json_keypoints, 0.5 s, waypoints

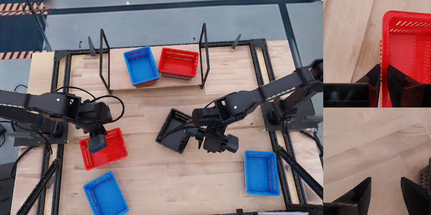R -123 -133 96, -44 28 -85, 41 91 8, 30. L -45 233 108, -13 -33 -94, -94 -26 22, 5. Camera -281 26 966, 35 -1 -94, -6 -100 -1
{"right": {"points": [-69.9, -165.7, 198.6, -133.0, -155.3, 94.1, -112.4, -109.8, 98.1]}, "left": {"points": [-29.9, 272.6, 220.6, -57.3, 229.7, 111.2, -33.5, 236.3, 105.6]}}

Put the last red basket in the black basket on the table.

{"right": {"points": [-139.2, -259.3, 193.5, -220.4, -288.4, 106.2, -212.1, -238.7, 96.9]}, "left": {"points": [-15.1, 106.9, 261.1, -14.7, 58.6, 150.8, -1.4, 72.9, 146.4]}}
